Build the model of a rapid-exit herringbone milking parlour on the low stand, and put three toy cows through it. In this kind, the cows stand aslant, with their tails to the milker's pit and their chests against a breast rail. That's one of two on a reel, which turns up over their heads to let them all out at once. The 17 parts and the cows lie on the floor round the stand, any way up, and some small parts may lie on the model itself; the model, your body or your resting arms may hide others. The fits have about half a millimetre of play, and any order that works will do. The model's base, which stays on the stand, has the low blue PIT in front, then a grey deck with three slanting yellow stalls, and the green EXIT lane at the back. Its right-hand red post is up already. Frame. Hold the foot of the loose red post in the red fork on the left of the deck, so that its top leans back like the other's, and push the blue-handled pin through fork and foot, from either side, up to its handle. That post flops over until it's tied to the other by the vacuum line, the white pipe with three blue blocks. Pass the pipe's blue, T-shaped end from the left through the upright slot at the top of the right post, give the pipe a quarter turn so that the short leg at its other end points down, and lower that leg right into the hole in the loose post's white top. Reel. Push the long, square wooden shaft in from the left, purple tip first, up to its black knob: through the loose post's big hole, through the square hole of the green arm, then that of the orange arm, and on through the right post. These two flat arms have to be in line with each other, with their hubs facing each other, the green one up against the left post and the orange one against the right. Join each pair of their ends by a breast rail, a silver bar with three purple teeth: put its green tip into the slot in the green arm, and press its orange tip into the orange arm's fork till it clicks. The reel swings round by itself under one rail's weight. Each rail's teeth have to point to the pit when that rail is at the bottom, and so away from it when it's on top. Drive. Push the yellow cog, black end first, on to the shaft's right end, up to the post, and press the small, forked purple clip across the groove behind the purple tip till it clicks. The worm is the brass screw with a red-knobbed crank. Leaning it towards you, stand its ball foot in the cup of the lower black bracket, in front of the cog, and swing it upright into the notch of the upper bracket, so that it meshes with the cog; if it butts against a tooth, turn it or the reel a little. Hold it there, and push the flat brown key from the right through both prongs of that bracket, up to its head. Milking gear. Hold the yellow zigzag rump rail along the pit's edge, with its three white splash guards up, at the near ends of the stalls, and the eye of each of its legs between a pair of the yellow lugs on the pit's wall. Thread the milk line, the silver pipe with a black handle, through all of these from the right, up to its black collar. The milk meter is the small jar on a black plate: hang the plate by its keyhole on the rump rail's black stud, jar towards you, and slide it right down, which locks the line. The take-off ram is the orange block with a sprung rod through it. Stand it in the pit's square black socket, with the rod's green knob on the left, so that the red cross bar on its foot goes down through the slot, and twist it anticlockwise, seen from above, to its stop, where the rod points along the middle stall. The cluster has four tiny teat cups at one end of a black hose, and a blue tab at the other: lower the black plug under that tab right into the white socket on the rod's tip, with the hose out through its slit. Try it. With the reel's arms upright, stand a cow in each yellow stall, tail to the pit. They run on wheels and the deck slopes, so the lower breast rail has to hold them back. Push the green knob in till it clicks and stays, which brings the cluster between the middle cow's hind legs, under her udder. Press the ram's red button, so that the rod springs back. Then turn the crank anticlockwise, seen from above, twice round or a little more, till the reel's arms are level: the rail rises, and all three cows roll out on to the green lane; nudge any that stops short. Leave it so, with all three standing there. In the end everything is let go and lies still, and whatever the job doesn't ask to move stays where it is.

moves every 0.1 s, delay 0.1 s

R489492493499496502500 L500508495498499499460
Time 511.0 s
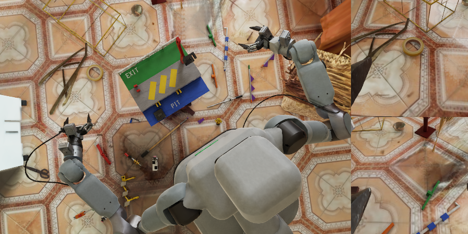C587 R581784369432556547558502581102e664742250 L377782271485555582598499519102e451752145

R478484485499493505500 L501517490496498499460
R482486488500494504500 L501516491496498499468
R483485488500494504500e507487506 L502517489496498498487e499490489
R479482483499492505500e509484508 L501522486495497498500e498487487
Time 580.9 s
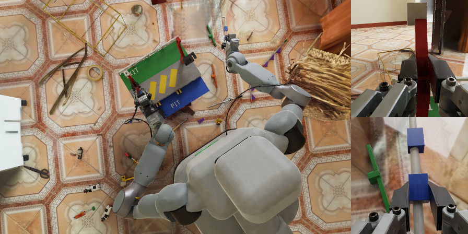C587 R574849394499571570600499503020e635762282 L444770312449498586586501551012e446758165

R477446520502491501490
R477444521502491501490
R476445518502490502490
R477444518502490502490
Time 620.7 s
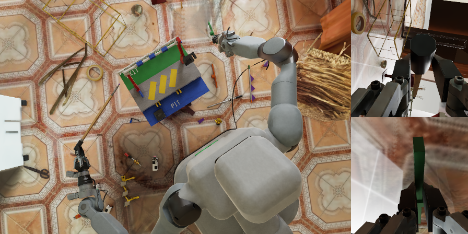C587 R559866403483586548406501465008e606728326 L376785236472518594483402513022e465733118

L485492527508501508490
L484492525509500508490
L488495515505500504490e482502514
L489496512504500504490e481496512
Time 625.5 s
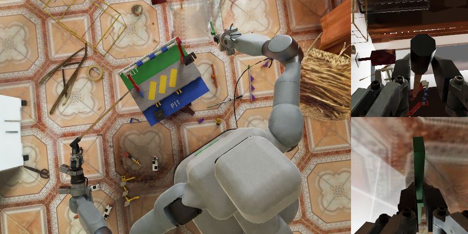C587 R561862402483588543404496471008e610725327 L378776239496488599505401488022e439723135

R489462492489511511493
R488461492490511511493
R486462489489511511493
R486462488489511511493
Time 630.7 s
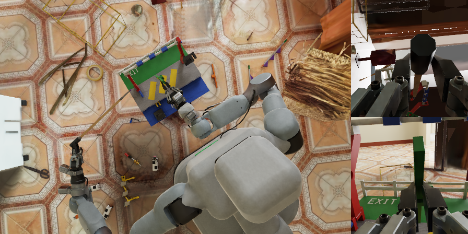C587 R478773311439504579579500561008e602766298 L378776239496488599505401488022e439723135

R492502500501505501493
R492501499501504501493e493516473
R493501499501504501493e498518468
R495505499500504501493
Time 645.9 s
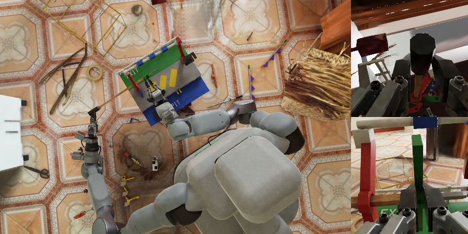C587 R460770314449514585586501552008e584780271 L400776276510480597516404479022e434732148

R491501489499496500500 L511501503
R491501489499496500500 L511501503
R491501489499496500500 L511501503
R491501489499497501500 L511501503
R491501489499497501500 L511501503
R491501489499496500500 L511501503
R491501489499496500500 L511501503
R491501489498496500500 L511501503
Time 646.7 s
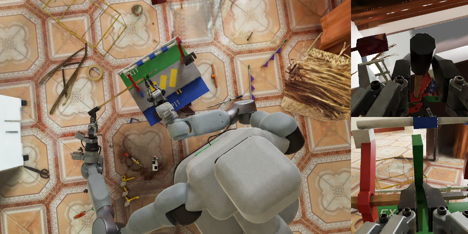C587 R460770314449514585586501551008e584780271 L400776276510480597516404479022e434732148

R491501489498496500500 L509501501
R491501489499497501500 L506501500
R491501490499497501500 L506501500
R492501490499497500500 L504501499
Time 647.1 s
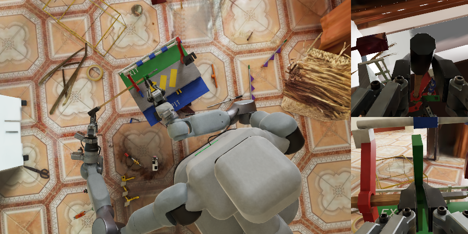C587 R459770314449514585586501552008e584780270 L399776276511480597515404479022e434732148

R492501490499497500500 L502501498
R493501491499497500500 L502501499
R494501492 L503501500
R495501493 L504501501
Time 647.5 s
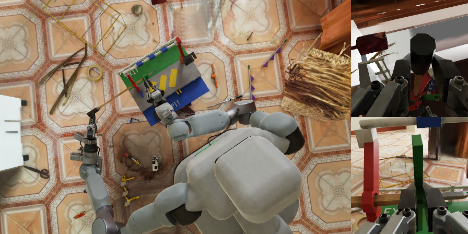C587 R459770313448515584585501553008e584780270 L399776275512480597515404478022e434732148

R495501493 L504501501
R495501493 L504501501
R496501494 L504500501
R496501494 L503500501
R497501495 L503500501
R503501503
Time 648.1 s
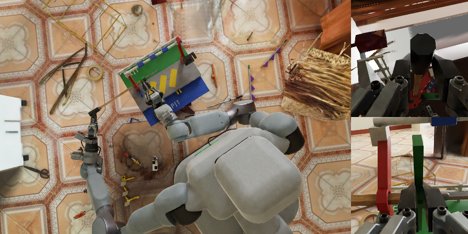C587 R456770310445515582583502556008e584780270 L400776275513480597514403478022e434733148

R503501504 L497499499
R503501504 L497499499
R502501503 L497499499
R502501502 L498499499
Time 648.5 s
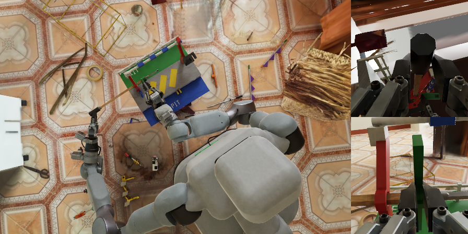C587 R457770310445515582584502555008e584780270 L400776275513480597514403478022e434733149

R501501502 L498499499
hold
hold
hold
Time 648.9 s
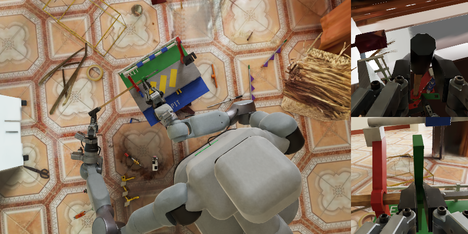C587 R457770311446515583584502555008e584780270 L400776275513480597514403478022e434733148

hold
R502500498500502500500
R503499495500503500500
R501499492500502500500
R500499493
R499499495
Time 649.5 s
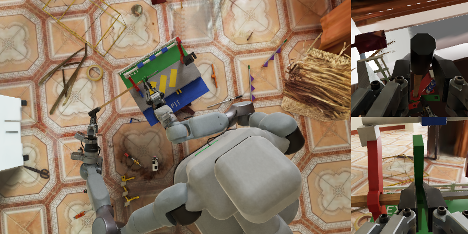C587 R458770310449515585586501551008e582780268 L400776275513480597514403478022e434733148

R498499496
R498499496
R498500497
R499500498
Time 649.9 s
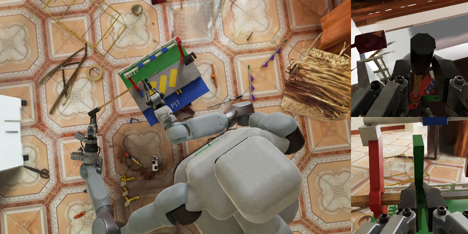C587 R458770310449515585586501551008e582780268 L400776275513480597514404478022e434733148

R499500498
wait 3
L503501502
L506501503
L508501504
L507502503
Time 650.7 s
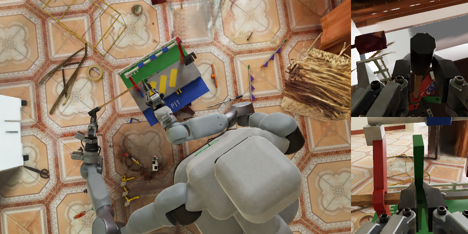C587 R458770309449515585586501552008e582780268 L400775276512480597514404478022e434733148

L505502501
L503502500
L503502500
L503502500
L503502500
L503502500
L503501501
L503501501
L503501501
L502501501
L502501501
hold
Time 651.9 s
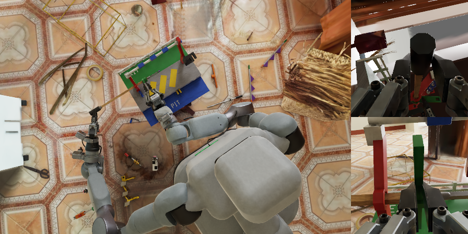C587 R458770309449515585586501552008e582780268 L401776276512480597514404478022e434733148

hold
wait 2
L504500502
L507500505
L508500505
